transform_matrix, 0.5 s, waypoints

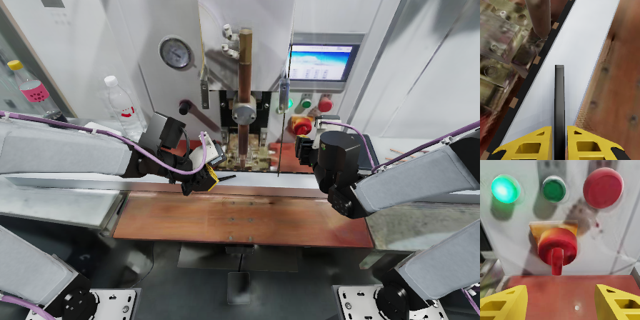R 374 -209 131, 97 -5 -22, -5 -100 0, 44. L 282 61 75, 24 -68 -70, -94 -35 2, 6. Camera -84 -2 561, 67 -1 -75, -1 -100 0
right matrix: 0.221 -0.052 0.974 0.374 -0.009 -0.999 -0.051 -0.209 0.975 0.003 -0.221 0.131; gripper: 0.044
left matrix: 0.254 -0.938 0.236 0.282 -0.651 -0.346 -0.676 0.061 0.716 0.018 -0.698 0.075; gripper: 0.006

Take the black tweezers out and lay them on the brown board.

right matrix: 0.223 -0.051 0.974 0.375 -0.010 -0.999 -0.050 -0.209 0.975 0.001 -0.223 0.132
left matrix: 0.244 -0.937 0.249 0.274 -0.640 -0.348 -0.685 0.073 0.728 0.008 -0.685 0.094; gripper: 0.000
